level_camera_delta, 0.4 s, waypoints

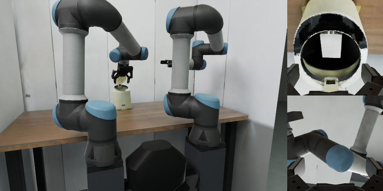R 133 14 1183, -91 -3 -40, 39 21 -90, 85. L -157 148 1332, -15 91 39, -93 0 -36, 85. Camera 330, 0 18 98, 100 0 0

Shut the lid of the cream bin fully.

R500500500500500500501 L482454492500500500501
